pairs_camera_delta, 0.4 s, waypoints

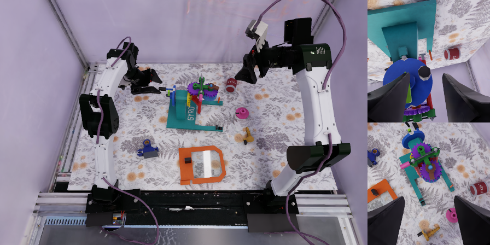R 193 -179 776, -74 -13 66, 51 -75 43, 69. L -115 -156 1035, 44 32 84, 7 -94 32, 44. Camera 965, -1 -51 -86

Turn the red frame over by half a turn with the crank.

R: position x=+0 y=+0 z=+0 rotation rx=+0.0 ry=+0.1 rz=-0.1 grip=+1 | L: position x=+5 y=+4 z=+5 rotation rx=+0.2 ry=-0.9 rz=+1.0 grip=+1
